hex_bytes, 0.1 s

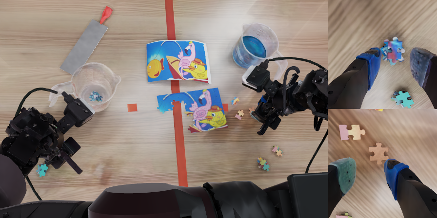R 360 822 291, -18 98 12, 57 0 82, 26. L -75 835 197, 15 98 15, 70 0 -71, 26. Camera 853, 16 93 32, 99 -17 0

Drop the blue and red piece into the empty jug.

78178E7C17C77F98BBB68800800800800800800B8D
